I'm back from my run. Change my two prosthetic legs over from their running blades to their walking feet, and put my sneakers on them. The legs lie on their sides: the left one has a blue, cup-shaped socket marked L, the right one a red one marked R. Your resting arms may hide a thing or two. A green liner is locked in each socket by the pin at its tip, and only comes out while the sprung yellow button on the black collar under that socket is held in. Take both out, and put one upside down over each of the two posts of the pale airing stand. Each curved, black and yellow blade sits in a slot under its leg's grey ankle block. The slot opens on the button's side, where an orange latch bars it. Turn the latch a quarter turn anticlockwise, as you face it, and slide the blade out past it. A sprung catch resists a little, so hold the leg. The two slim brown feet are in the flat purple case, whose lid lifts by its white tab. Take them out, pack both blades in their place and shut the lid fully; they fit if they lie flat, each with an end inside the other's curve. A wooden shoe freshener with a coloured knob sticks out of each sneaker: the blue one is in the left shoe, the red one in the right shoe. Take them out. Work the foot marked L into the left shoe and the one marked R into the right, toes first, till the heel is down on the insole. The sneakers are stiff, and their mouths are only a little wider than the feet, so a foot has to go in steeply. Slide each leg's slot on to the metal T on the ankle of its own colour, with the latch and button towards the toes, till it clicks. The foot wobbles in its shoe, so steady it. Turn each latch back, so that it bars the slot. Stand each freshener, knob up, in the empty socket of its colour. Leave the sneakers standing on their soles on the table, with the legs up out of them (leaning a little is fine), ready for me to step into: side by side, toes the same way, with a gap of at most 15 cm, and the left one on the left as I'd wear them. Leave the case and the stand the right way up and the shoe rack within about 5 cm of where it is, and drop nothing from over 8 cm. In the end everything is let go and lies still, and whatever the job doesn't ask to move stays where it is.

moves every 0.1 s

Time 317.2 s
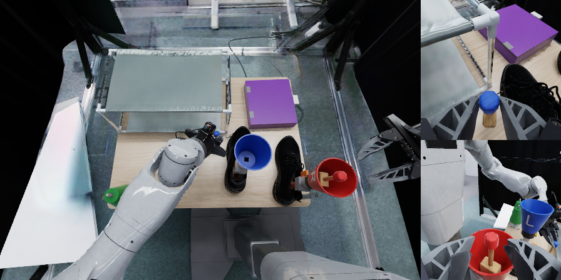C571 R581603266413533463460500592041e669576219 L506663308543573553581495442021e439604205

R535474517 L499466495496517502490
R528478515501503499500 L500469494496517501490
R519485511502504499500 L500482497498510501490
R510493505501501499500 L496495502
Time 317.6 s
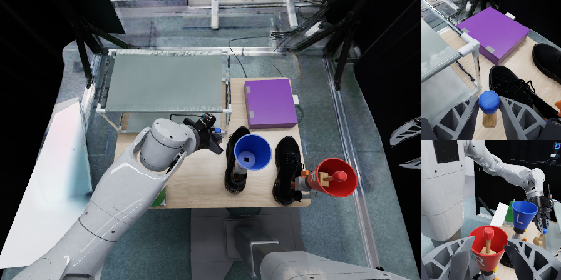C571 R591595270412534467464499593041e670569217 L507653306551575542569493428021e434595211

R505497502499497499500e500480505 L498501500
R502498501499496500500e499480508 L497486498498507500490e493483508
R503496502500497500500e499480507 L496472496497514500490e491475514
R503496502e499482505 L493474502499510501490
